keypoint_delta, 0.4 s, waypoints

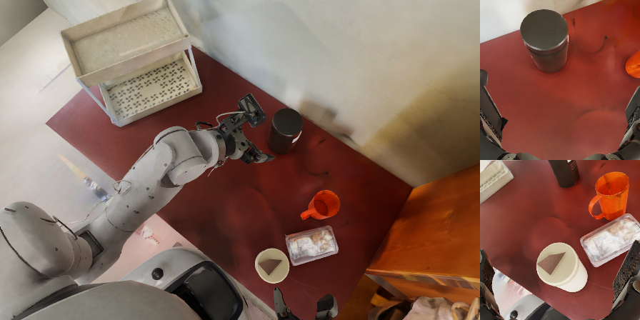R 138 697 -71, 3 29 96, 94 33 -13, 121. L 51 692 292, 70 58 42, 52 -2 -85, 121. Camera 966, 0 95 31, 100 0 0

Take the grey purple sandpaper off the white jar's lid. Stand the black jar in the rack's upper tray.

R520497525483560463453517503 L495582511516468516512466513
